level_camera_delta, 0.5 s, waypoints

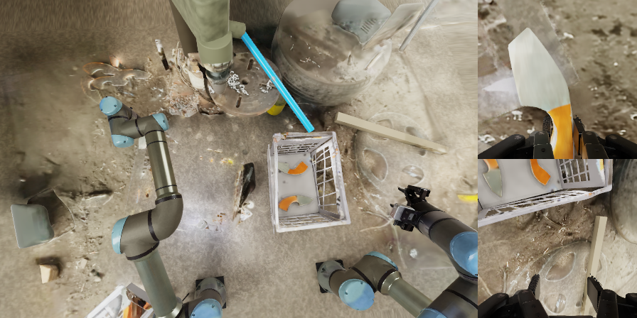R 581 669 12, 26 88 40, 16 -45 88, 58. L -446 1069 388, 5 100 7, -84 0 54, 27. Camera 1113, 5 98 21, 100 -6 0

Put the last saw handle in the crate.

R500500500500500500501 L500486502500501500473
